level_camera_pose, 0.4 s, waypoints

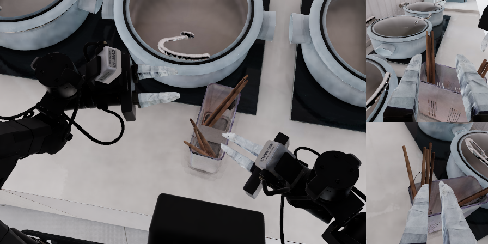R 78 646 179, -79 21 58, 56 -13 82, 15. L -20 615 276, 100 -3 9, 9 -2 -100, 39. Camera 884, 0 95 32, 100 0 0
R520662295421521558556487582015 L495654319600497509509498400039

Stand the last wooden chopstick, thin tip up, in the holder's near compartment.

R528649288419509558557487581040 L495654319600498509509498400040
